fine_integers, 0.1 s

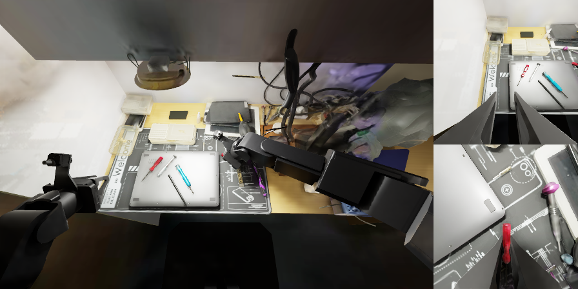R 493 -22 16, 21 31 -93, 83 -56 0, 12. L 353 336 172, 72 -1 -70, -1 -100 0, 30. Base. Camera 219 26 594, 50 0 -87, 0 -100 1
49318,-2159,1564,-25785,-13690,-5018,1204,35259,33626,17176,28923,-132,12201,2961,0,0,0

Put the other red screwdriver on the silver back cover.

48561,-1762,2909,-25830,-13684,-4657,0,35280,33630,17186,28923,-144,12213,2956,0,0,0
